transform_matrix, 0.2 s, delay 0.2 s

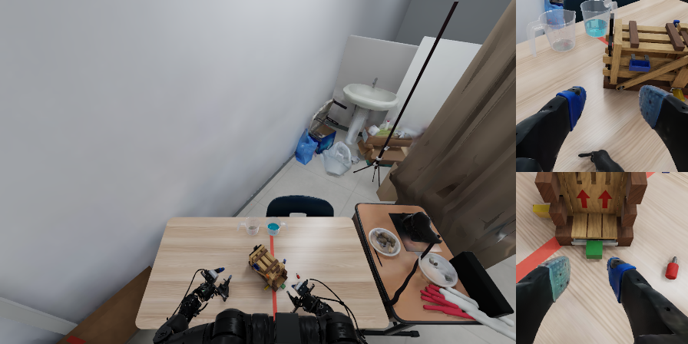R 237 -80 64, 59 62 -51, 72 -69 0, 30. L 270 225 167, 74 -62 -25, -64 -77 1, 44. Camera -109 75 1221, 70 2 -71, 3 -100 1
right matrix: 0.354 0.724 0.592 0.237 0.374 -0.689 0.620 -0.080 0.857 0.002 -0.515 0.064; gripper: 0.030
left matrix: 0.201 -0.642 0.740 0.270 -0.151 -0.766 -0.625 0.225 0.968 0.014 -0.251 0.167; gripper: 0.044

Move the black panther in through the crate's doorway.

right matrix: 0.354 0.724 0.592 0.237 0.374 -0.689 0.620 -0.080 0.857 0.002 -0.515 0.065
left matrix: 0.412 -0.214 0.886 0.218 -0.061 -0.976 -0.208 0.228 0.909 0.032 -0.415 0.111
